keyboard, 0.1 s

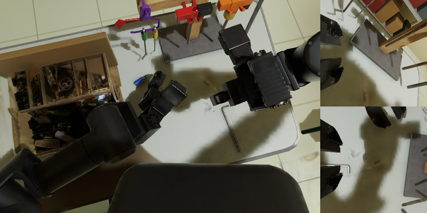R 181 645 184, -3 99 17, 93 -3 36, 26. L 23 746 267, 27 60 75, 78 33 -54, 23. Camera 780, 0 97 23, 100 0 0

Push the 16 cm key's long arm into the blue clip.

R> d2 f4 s2 x2 L> a1 w1 e1 j1
